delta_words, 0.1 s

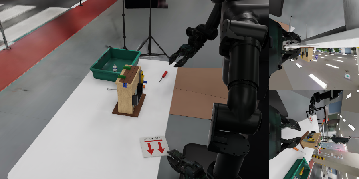R 218 664 1307, -68 33 -65, -69 0 72, 32. L 151 831 779, -59 9 80, -6 -100 7, 24. Camera 837, 0 54 84, 100 0 0

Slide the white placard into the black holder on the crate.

R tipaway 0 close 1 L left 5 away 7 tipaway 0 close 1
